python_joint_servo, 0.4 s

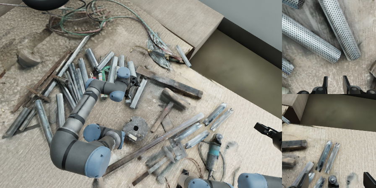R joints -72 -58 -93 -89 81 16, 373 -421 545, 52 1 -86, -1 -100 -1, 87. L joints -77 -75 -130 -74 91 37, 327 302 134, -16 -2 -99, -40 -91 8, 27. Camera 52 37 1258, 29 14 -95, 45 -90 0
right.servo_j([-1.251, -1.008, -1.627, -1.558, 1.416, 0.282])
right.gripper.move(0.087)
left.servo_j([-1.341, -1.317, -2.264, -1.290, 1.586, 0.638])
left.gripper.move(0.027)

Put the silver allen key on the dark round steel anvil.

left.servo_j([-1.088, -1.603, -2.022, -1.248, 1.577, 0.395])
